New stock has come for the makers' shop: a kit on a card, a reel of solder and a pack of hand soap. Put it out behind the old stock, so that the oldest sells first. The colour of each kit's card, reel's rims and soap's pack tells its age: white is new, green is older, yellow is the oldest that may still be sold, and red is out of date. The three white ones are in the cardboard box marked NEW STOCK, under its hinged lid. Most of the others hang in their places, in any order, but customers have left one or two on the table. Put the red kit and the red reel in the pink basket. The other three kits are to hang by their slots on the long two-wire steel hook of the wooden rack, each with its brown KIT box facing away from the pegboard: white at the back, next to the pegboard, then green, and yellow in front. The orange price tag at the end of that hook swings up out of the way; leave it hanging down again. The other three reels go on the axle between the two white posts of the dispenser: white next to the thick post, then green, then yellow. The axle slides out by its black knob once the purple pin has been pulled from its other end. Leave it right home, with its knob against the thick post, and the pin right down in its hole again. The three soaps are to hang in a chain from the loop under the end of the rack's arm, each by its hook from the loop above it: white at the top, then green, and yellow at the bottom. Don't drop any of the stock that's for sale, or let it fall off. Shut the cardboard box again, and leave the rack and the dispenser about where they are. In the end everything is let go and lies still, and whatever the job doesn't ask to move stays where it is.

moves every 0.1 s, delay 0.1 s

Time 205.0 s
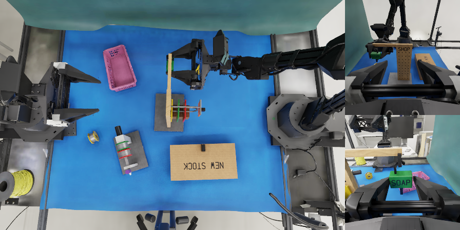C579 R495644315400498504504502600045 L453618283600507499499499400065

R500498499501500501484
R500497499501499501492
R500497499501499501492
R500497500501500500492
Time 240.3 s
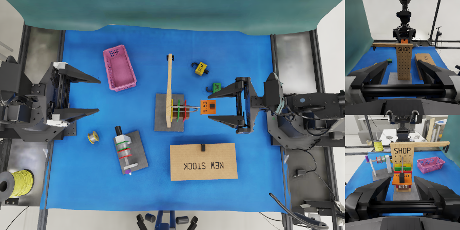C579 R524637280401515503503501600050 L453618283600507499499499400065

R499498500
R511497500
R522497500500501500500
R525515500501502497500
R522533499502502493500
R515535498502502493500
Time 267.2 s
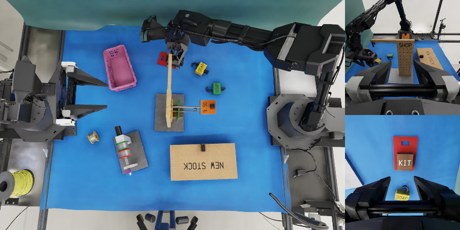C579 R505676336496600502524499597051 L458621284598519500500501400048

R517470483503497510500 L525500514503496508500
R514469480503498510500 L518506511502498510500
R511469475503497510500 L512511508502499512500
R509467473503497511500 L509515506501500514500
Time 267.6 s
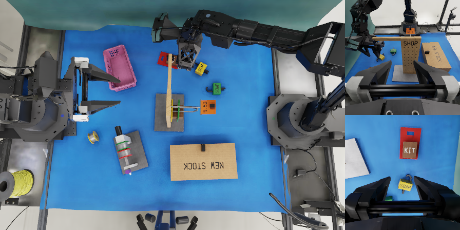C579 R510665329484598506521497598051 L465625287595532504502505400048

R506478481502498507500 L506510505500500509500
R506480481501499507500 L511504511500499508500
R506477478501499508500 L518501518501497508500
R505471474501498510500 L523502523502496509500
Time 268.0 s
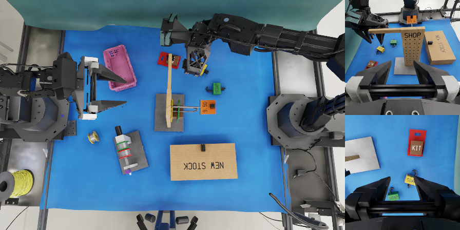C579 R512656322474596508519497598051 L469629290589545504501507400048

R502480480501499507500 L516499516502498505500
R504482480501500508500 L515502517502499507500
R507481477501500509500 L516505520501499510500
R507475472501499512500 L518508525501498512500
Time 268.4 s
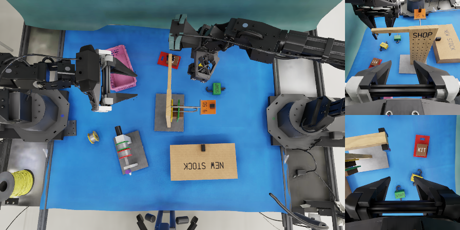C579 R513647314463592510518496598051 L475632295583555507502510401048

R504483479500499508500 L513502519501498508500
R507486479501500509500 L513505520502499509500
R512486477501501512500 L516508524502501511500
R512484474502500513500 L515509528502500512500
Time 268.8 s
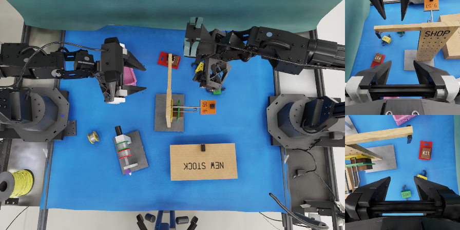C579 R516639306450586512517497598051 L481637302574566508500512401048

R514485476502500513500 L514511531501500513500
R516487479502499513500 L514513532501502513500
R515489482502499513500 L512513531501502513500
R516490482502499513500 L509513532500502512500
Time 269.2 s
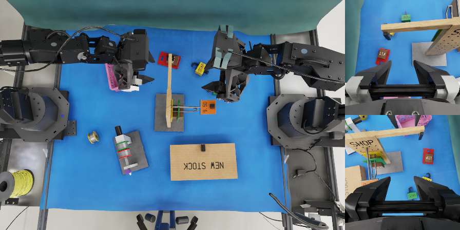C579 R522631298435575514517497599051 L485645312561579508496513401048

R517491481501498513500 L508514532500503512500
R518492481501497512500 L507514533500503512500
R518497480500496512500 L506515534499503512500
R519501479500496512500 L506517533498503512500
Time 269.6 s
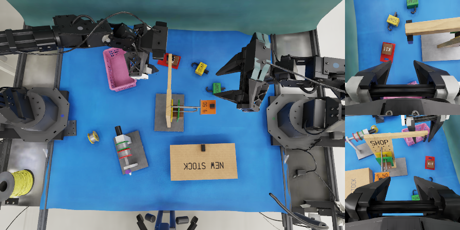C579 R529626291422562512513497599051 L488654322546588504488511401048

R520503478500495512500 L506517533498504512500
R521511476499494511500 L507519531498504511500
R522519477499493509500 L510520527498505511500
R521525478498494508500 L511519524499505510500
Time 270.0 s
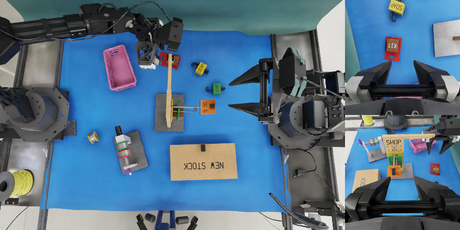C579 R538626283412547506506499600051 L491665332531595499481505402048

R513521484499495505500 L509510518499504506500
R504515491 L509506514500504504500
R499512498 L510503511500503502500
R497510500500500496500 L509503510500503502500
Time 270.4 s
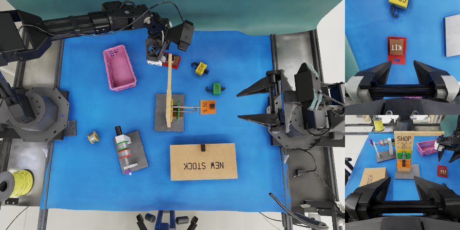C579 R542628278409541502502500600051 L494673337521598496476501403048

R497509501500501496500 L508500508500502501500
R496509501500501496500 L506498508501502501500
R496509500500500497500 L506495507
R496509500500500497500 L505493506501501500500
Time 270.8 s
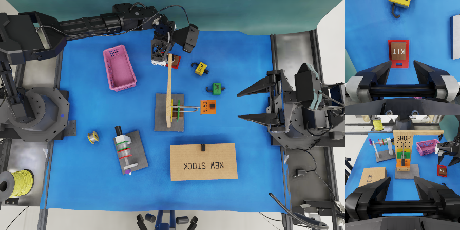C579 R542629278409541502502500600051 L496678338517598494473499404048

R496509500499500497500 L505493505501502500500
R496509501500500496500 L506493505
R496510501500500496500 L506492505501502499500
R496509502500501496500 L505489504
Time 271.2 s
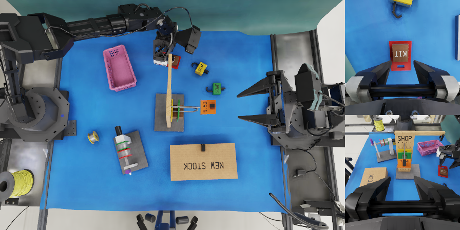C579 R542629278409541501501500600051 L497681339514599494472498404048

R496509502500501496500 L504487503
R496509502500501496500 L503485502
R496509501500501496500 L503485502
R496509502500501496500 L503484502501500497500
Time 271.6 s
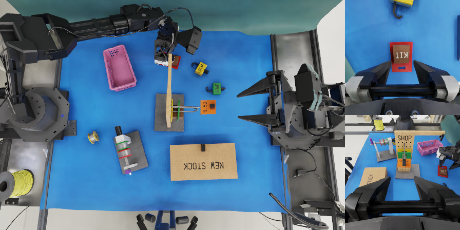C579 R542629278409541502502499600051 L497682340513599493471497404048

R496509501500500497500 L503484502501500497500
R496509501499500497500 L503484502501500497500
R496508501499501497500 L503484502501500497500
R496510503499502496500 L503484502501500497500
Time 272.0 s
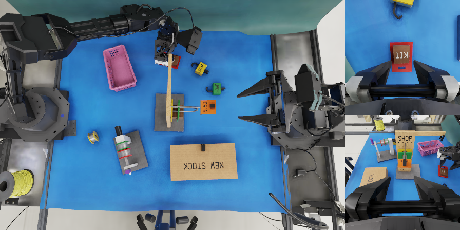C579 R542629278409541501501500600051 L497682340513599493471497404048

R496509502500501496500 L503484502501500497500
R496509501500500496500 L502485502501500497500
R496509501500500496500 L502486502
R496508501500501497500 L502486502
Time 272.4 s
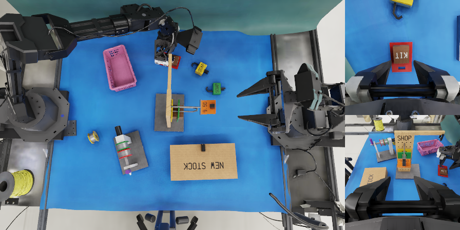C579 R542629278409541501501500600051 L497681339514599493471497404048

R496509502500501496500 L502486502
R496508502500501497500 L502485502
R496509501500500496500 L502486503
R496508501500500497500 L501489502
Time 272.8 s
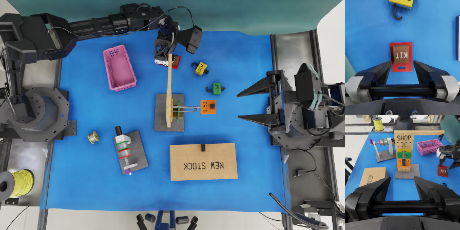C579 R542629278409541501502500600051 L498679339515599493471498404048

R496509501500501496500 L500494502
R496509502500501496500 L500496502
R496509501500501496500 L500496502
R496509501500500497500 L500497501
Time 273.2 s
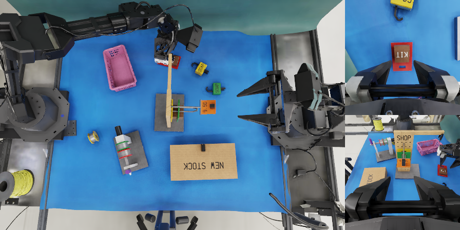C579 R542629278409541502502500600051 L498679340515599494471498404048

R496508501500500497500 L500497502
R496508501500500497500 L500497502
R496509502500501496500 L500496502
R496509502500501496500 L500496502
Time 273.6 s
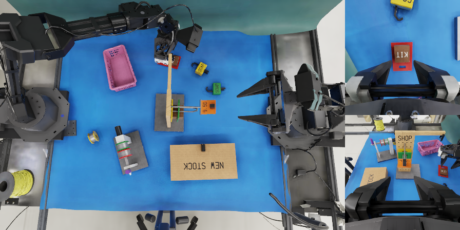C579 R542629278409541501501499600051 L498679340515599494471498404048

R496509502500501496500 L500497502
R496509501499501497500 L500497501
R496509502499501497500 L501497500
R496509502500501496500
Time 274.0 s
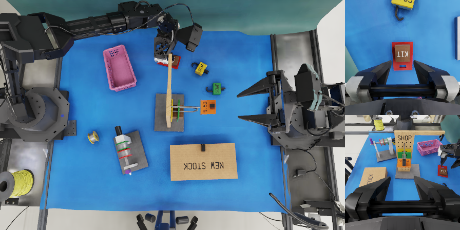C579 R542629278409541501501500600051 L498678340516599494471499404048

R496509502500501496500
R496509501500501496500
R496509501500501496500
R496509501500500496500
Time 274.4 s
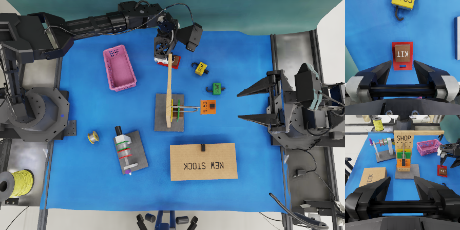C579 R542629278409541502502500600051 L498678340516599494471499404048

R496509500500500497500
R496509501500501497500 L500509499500500501500
R496509501500501496500 L501518498
R496509501500500496500 L500518497
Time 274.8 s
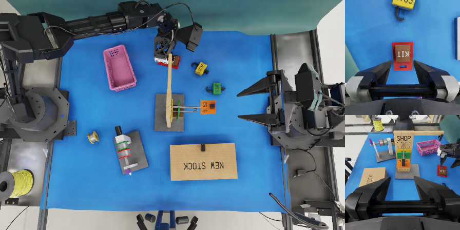C579 R542629278409541502502499600051 L499678340517598495471500404048

R496509500500500496500 L499523496500499503500
R496509501499500496500 L498527495499499504500
R496509501500501497500 L498529494499500504500
R496509502499501496500 L498524493499500504500
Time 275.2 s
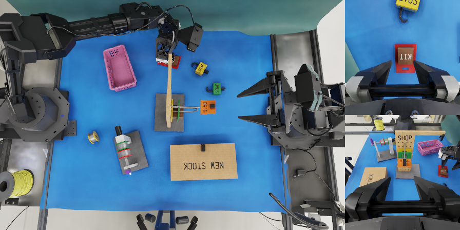C579 R542629278409541502502500600051 L499681341517598496472501404048

R496508501500501497500 L497523493498500504500
R496509501500500496500 L497523493498500503500
R496508501500500497500 L498523494498500503500
R496508501500500497500 L498522494499500503500
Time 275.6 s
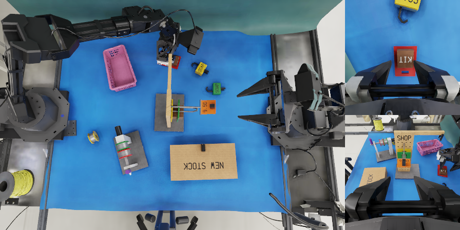C579 R542629278409541501501499600051 L500684341517598496472501404048

R496508502499501497500 L497521493498501503500
R496509502500501496500 L497518493498501503500
R496509502500501496500 L496516493498500503500
R496509502500501496500 L497514493499501503500
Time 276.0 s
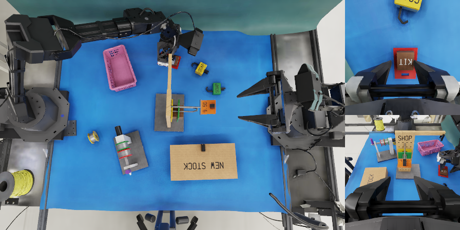C579 R542629278409541501501499600051 L500686341517598496473501404048

R496509502500501496500 L498514494
R496509502500501497500 L498514494
R496508501499501497500 L498514494
R496508502499501497500 L498512495
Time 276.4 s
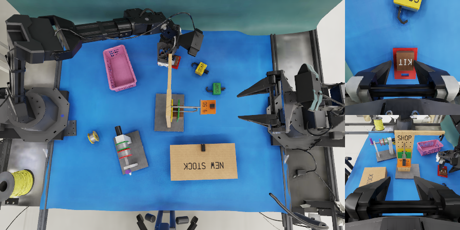C579 R542629278409541501501499600051 L500686341516599496472500404048

R496509501500501496500 L498513495
R496509502500501496500 L498513495
R496509502500501496500 L498512495
R496509501500500496500 L498513494
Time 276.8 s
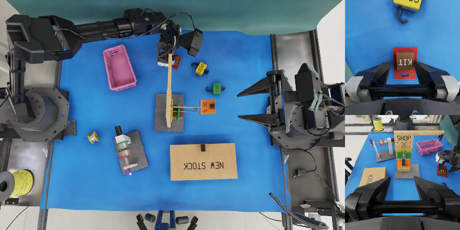C579 R542629278409541502502500600051 L500686341516599496472500404048

R496509501500500496500 L498511495
R496508501500501497500 L498511495
R496509502500501497500 L498511495
R496508501500501497500 L498511495
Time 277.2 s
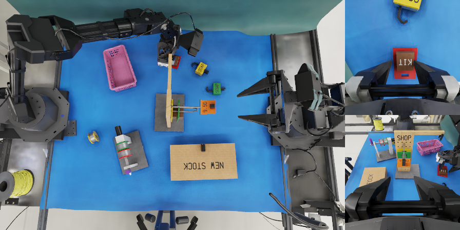C579 R542629278409541502502500600051 L500686341516599496472500404048

R496508500500500497500 L498511495
R496509500500500496500 L499511495
R496509500500500496500 L499511495
R496510501500500496500 L499511495
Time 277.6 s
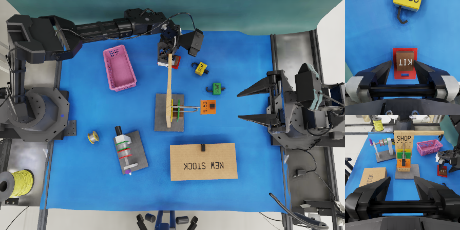C579 R542629278409541502502500600051 L500686341516599496472500404048

R496509501500500496500 L499511495
R496508501499501497500 L498511496
R496509502499501496500 L499511495
R496509502500501496500 L499511495
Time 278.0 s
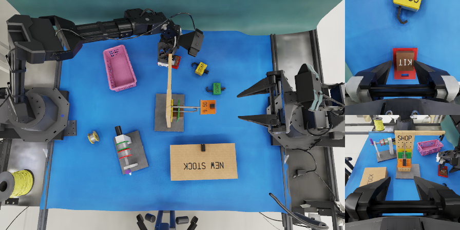C579 R542629278409541501501500600051 L500686341516599496472500404048

R496509502500501497500 L498511496
R496509502500501496500 L498511496
R496509501500501496500 L499511495
R496509501500501496500 L498511496
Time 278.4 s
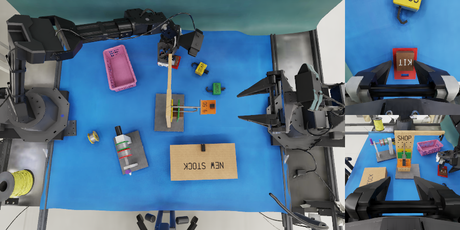C579 R542629278409541502502499600051 L500686341516599496472500404048

R496508501500500497500 L498511496
R495508500500500497500 L499511495
R496509501499501497500 L498511496
R496509502500501496500 L498511496
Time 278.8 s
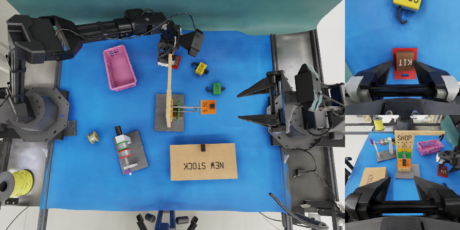C579 R542628278409541502502499600051 L500686341516599496472500404048

R496509501500500496500 L498504494
R496509501500500496500 L497497492
R496509501499501496500 L497498492
R496509502499501496500 L497498494
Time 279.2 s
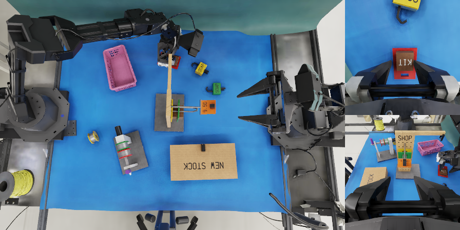C579 R542629278409541501501500600051 L500686340515599495472499404048

R496509502500501497500 L498496497
R496509502500501497500 L498495501
R496509502500501496500 L498495502
R496510502500501496500 L499495501
